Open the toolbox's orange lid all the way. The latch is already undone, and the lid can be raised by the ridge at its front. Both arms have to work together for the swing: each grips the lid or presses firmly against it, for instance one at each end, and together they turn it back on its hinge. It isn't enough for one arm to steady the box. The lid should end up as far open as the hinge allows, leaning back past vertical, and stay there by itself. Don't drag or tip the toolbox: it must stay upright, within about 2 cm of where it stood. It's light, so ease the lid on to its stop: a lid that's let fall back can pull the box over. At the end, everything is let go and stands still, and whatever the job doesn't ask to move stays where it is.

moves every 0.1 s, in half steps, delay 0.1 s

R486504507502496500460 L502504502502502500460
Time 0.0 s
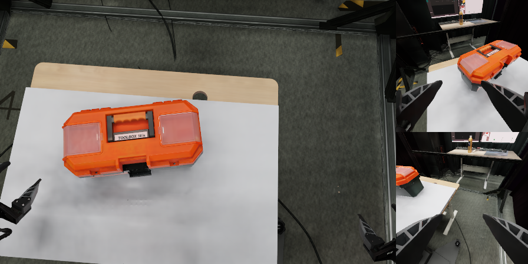C573 R603708267477560577596502527083e563684163 L403705288537557573588502453083e421684176

R469506516506494502460 L504508504504504498460
R432514536512486505460 L505518510510506497460
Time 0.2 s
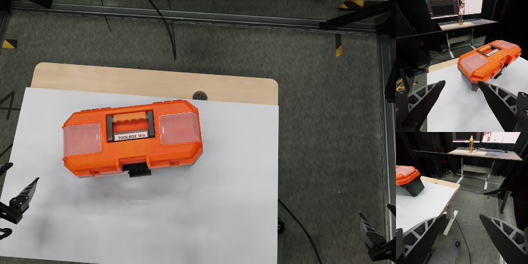C573 R600709268475558577595502530050e562684164 L403706289538556573588503452050e422684176

R400522552518478507460e482510507 L509526515514510497460
R386524561519474509462e483512511 L509532515516512495462e498502504
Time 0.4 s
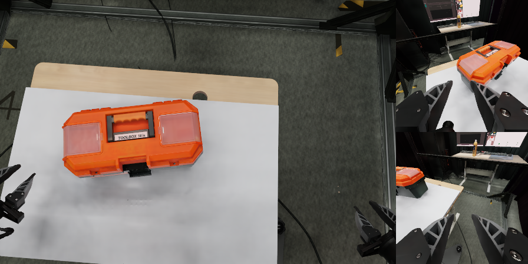C573 R591711273468553579593501537022e560685165 L404708290541552575586505449023e422685177

R386528557517476509478 L509530515516512495477e494500506
R388526559517476509500 L505534512514510497500
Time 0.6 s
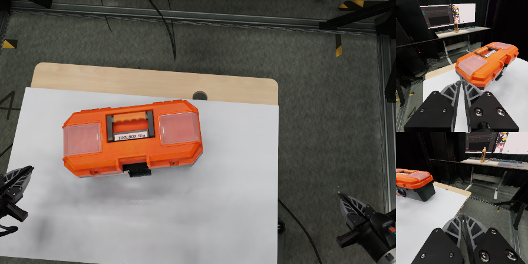C573 R580714279460547579589501545000e558687166 L405711291545547576583508445000e422685178

R386526559517476509500 L507532516516512495500
R386526559517476509500 L509532515518512495500
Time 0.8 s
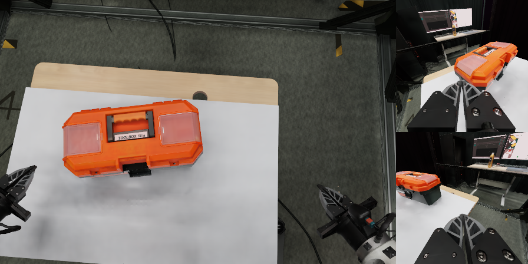C573 R571716283454543578586501551000e557689168 L406713293548543577582510443000e422686179

R386524559517476509500 L507532514518512495500
R388524559517478509500 L509532515516512495500e481504521
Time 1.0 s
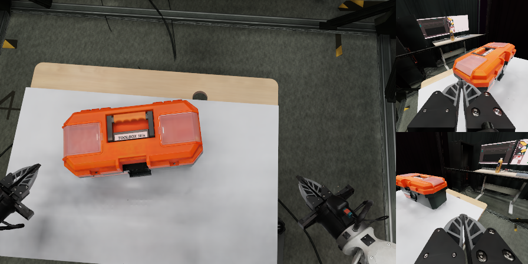C573 R560718289446536576581500558000e555691172 L406716294552537577579513440000e421687182

R386524559517478509500 L509532517516512495500e474500522
R386524559517478509500 L509534513516514497500
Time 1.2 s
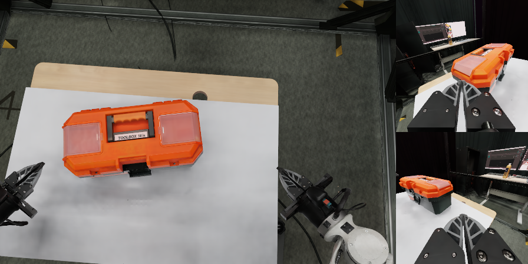C573 R549721295439530574577498564000e554694177 L408719296556531577576516438000e420688184

R386522559517478509500 L509534513516514495500
R386524557516478507500 L511530517518512495500
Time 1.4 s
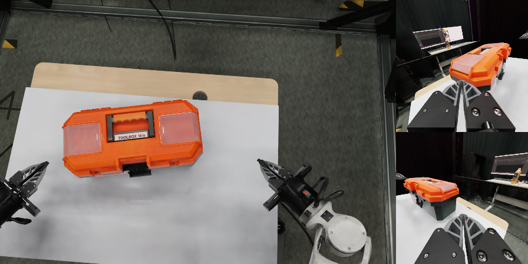C573 R537723300433524570572496570000e553696182 L409722297561525575573519435000e418689187

R384522557516478507500 L513530515518512495500e474502536
R403516548514482507500 L513524513516512497500e466494528
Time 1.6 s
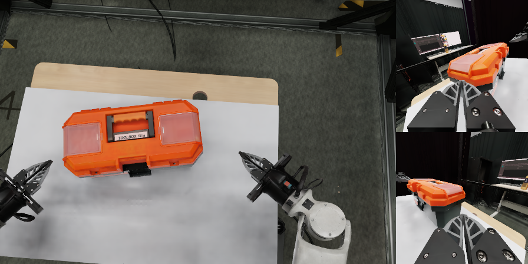C573 R526726306427519566566493575000e551699189 L410725299565519574570523433000e417690191

R419514537510484507500 L507522509510510497500
R448510523506490504500 L508516507506506496500
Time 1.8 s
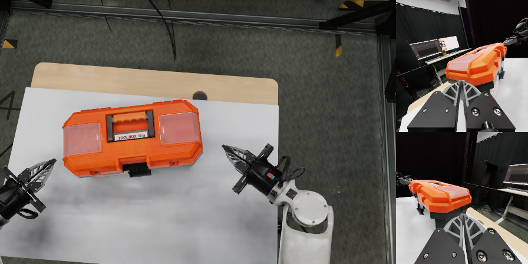C573 R517728310423514562561491578000e549700195 L411727300568514572568526431000e414690194

R465504516504494502500 L504510504504502498500
R486502507 L504504500e482488499
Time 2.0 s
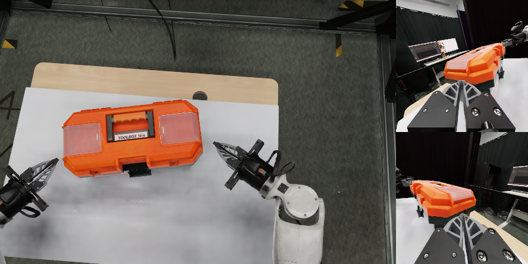C573 R512729312421512560559490580000e549701199 L412728301569512571567527431000e412690196

R494500504 Le480488495
L500504496
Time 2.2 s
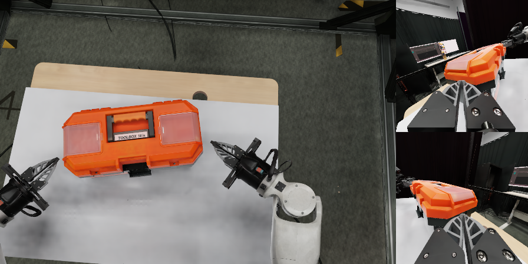C573 R511729312420512559558490580000e548701199 L412728301569511571567527431000e411689196

hold
hold
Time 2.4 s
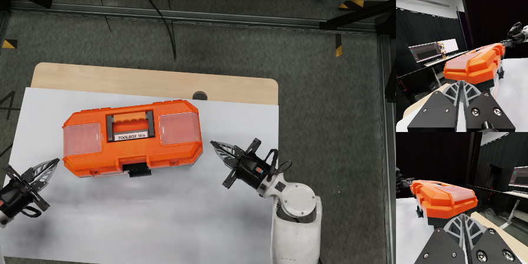C573 R511729312420512559559490580000e548701199 L412728301569511571567527431000e411689196

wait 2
R484500503 L509502509
R468502506 L517504517
R468502504 L521502515
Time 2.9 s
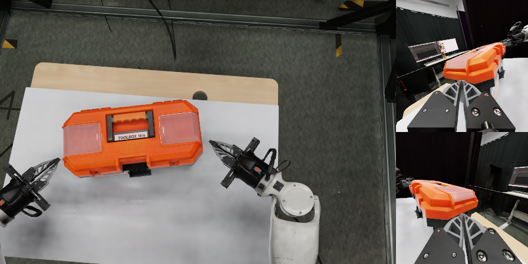C573 R509729313421512560559490580000e547701199 L413729302569512571567527431000e411689196

R478500499 L520498507e492494495
R486500497 L516498501500502500500e486490493
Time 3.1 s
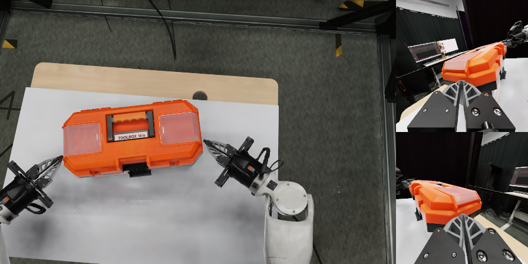C573 R506729313420511559559490580000e546701200 L415729303569511572567527431000e411689196

R488500495 L512500497
R485500491500496502500 L512500499
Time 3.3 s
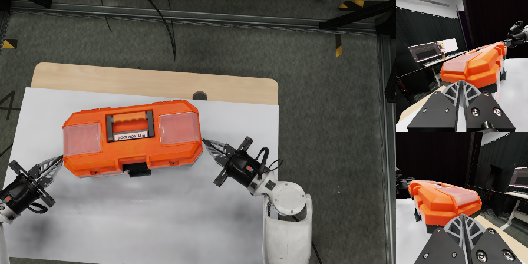C573 R506729314421511560559489580000e545701200 L416729303569511571567527431000e410688196

R481500489 L516500497500504500500
R483496491498496502500 L516496497498506498500
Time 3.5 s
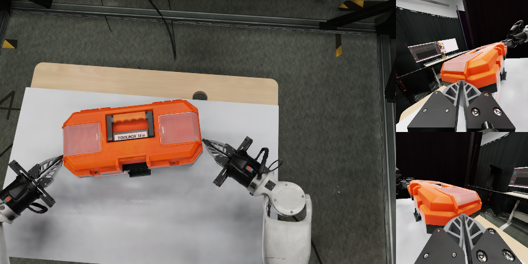C573 R506729314421511560559489580000e545701199 L416729303569512572567527431000e410688195

R483490491496494502500 L514492499496506498500
R482478493492494503500 L514480499492506497500
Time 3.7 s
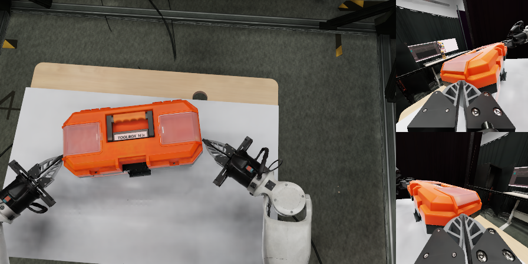C573 R506728314421512560559490580000e545701199 L416728303569512571567526430000e410688195

R482468495490494503500 L514468501488504495500
R482456499486492503500 L516456505484504493500
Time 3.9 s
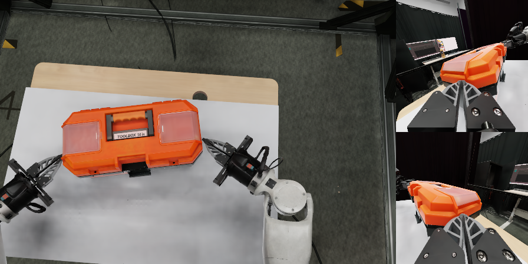C573 R506726314421514559559494580000e545701200 L415726304569515570567521429000e408687194

R482448503484492503500 L515448509482504493500e471474488
R481440511484492503500 L513440517480504493500e466472496
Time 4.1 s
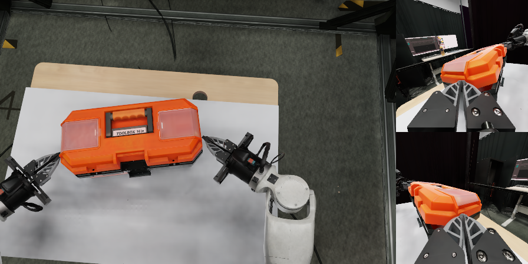C573 R506723315420517558559499581000e545701200 L415723304569517570568515428000e407685193

R481438515480492503500 L513440521477504490500
R478436525480494503500 L512438531477504490500
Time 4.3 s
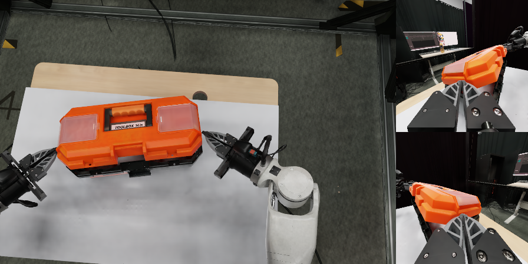C573 R505718316420521556558506581000e546701203 L415718306570521568569507428000e403682193

R478436531480494503500 L512438535475504490500
R478440537480494503500 L511442543475502490500
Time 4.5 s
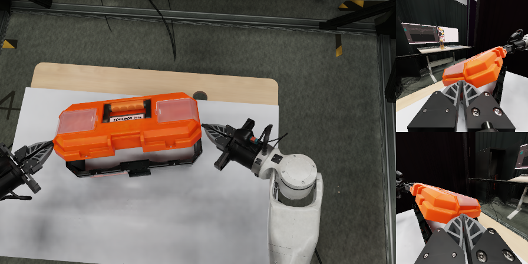C573 R505713320420525554558513580000e547701208 L415713309570526566569497428000e400680195

R477444541480492503500 L511444547475500490500
R475452546478494503500 L511454553475500490500
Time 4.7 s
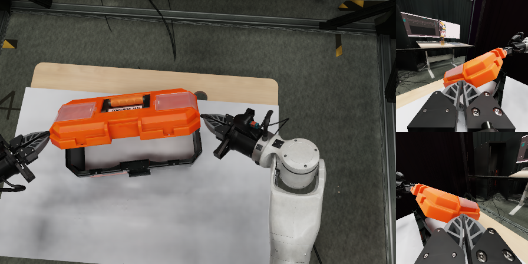C573 R504708324419529552558520579000e547701215 L414708314570530564570487430000e396678199

R475458552478494503500 L512460555475500490500
R474466554478494503500 L510468557475500490500
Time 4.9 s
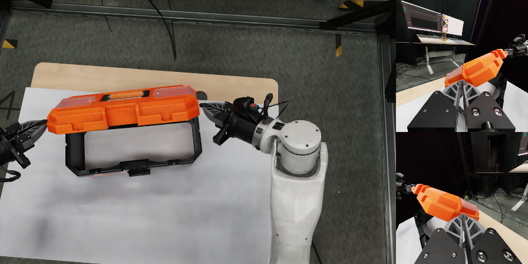C573 R504704330419533549558527577000e548699223 L413704320570535562571478433000e393676204

R472472554478496501500 L510474559475500490500
R472482554478496501500 L510484559475498490500
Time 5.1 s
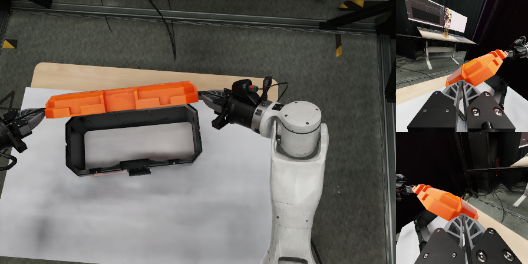C573 R503701338420539546559534574000e549696234 L413701328570540559571468438000e389673213

R470486554478496503500 L510490559475496490500
R471494548480496503500 L511498553479498491500
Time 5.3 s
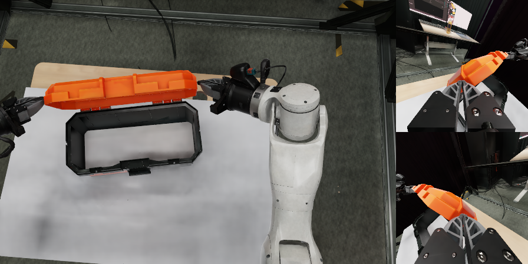C573 R502701343420542544559538571000e549693240 L412700333569543558572462442000e388671219

R471498540484496501500 L513500545480498493500
R472500530486496501500 L514504535482498493500
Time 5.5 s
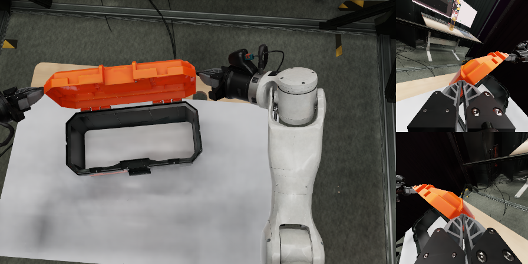C573 R502701348421545541560542568000e549690246 L412700338569546556573457447000e388670226

R472502524488496501500 L514504529486500493500
R473500514490496503500 L517504521490502493500
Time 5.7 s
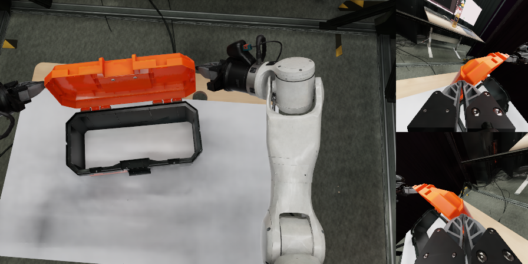C573 R501701352421547540560545566000e549686251 L411701342568549555573453451000e388669231

R473500508492496503500 L517502515492502493500
R474498502494496504500 L517502509494502496500
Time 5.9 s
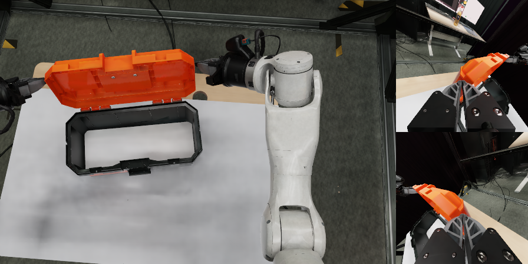C573 R501702355422549539561546564000e549684254 L411702344568550554573451453000e389668234

R476498498496496504500 L520500505496502496500
R476496494498496504500 L520498501498504496500
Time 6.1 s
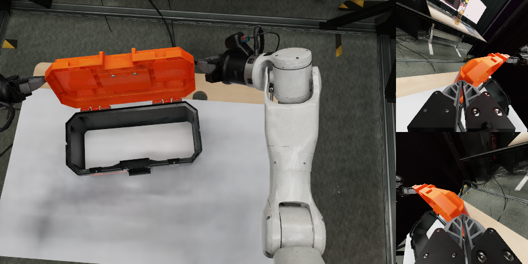C573 R501702356422550538561547563000e548683255 L411702346567551553574450455000e389668236

R476496492498496504500 L520498499500504496500e496494502
R477494490498494506500 L520498497500504494500e496494500
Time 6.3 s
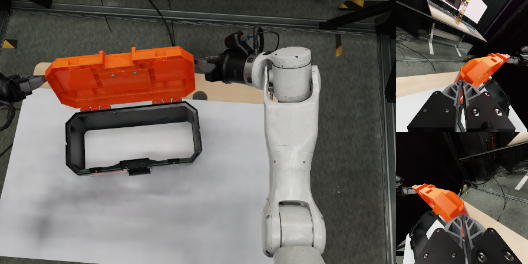C573 R501703356422550538562547563000e548683255 L411702346567551553574450455000e389668236

R477494490500494506500 L520496495500506496500
R477494488500494506500 L520496495500506496500
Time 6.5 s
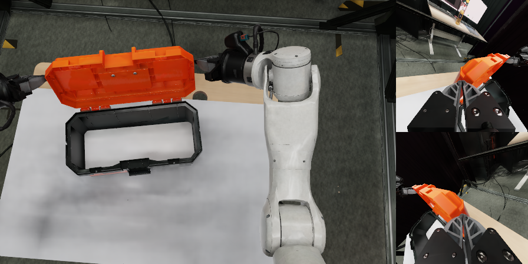C573 R501703356422550538562547563000e548683255 L411702346567551553574449455000e388667236

R477494488500496506500 L520496495500504496500
R477494488498496506500 L520496495500504494500
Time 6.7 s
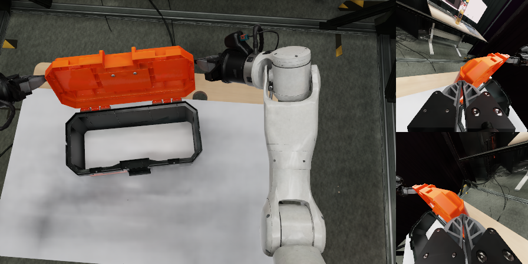C573 R501703356422550538562547563000e548683255 L410702346567551553574450455000e388667236

R477494488498494506500 L522496495500504496500
R479494489500494504500 L522496495500504496500
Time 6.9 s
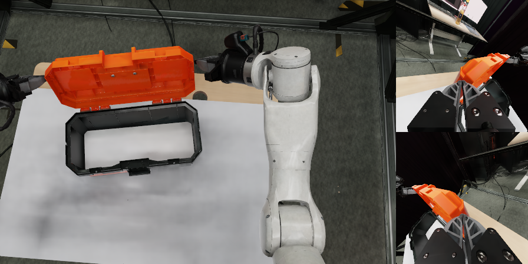C573 R500703356422550538562548563000e548683255 L410702346567551553574450455000e388667236

R479494489500494504500 L522496495500506494500
R479494489500494504500 L522496497500506494500
